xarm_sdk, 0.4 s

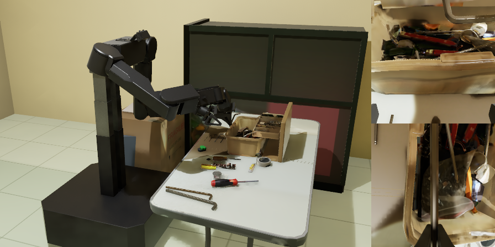R 520 61 154, 26 33 -91, 95 9 30, 6. L 437 230 98, 92 -1 -38, -1 -100 0, 99. Camera 936 -1734 818, -32 88 -34, 94 34 0
right.set_servo_cartesian([519.9, 61.4, 154.2, 161.5, -17.1, 100.9])
right.set_gripper_position(52)
left.set_servo_cartesian([437.0, 230.2, 98.5, -179.4, -67.4, -1.2])
left.set_gripper_position(844)

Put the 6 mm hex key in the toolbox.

right.set_servo_cartesian([551.7, 110.6, 129.1, 161.9, -14.0, 107.0])
right.set_gripper_position(3)
left.set_servo_cartesian([436.0, 231.2, 96.5, -179.4, -67.4, -1.2])
left.set_gripper_position(842)
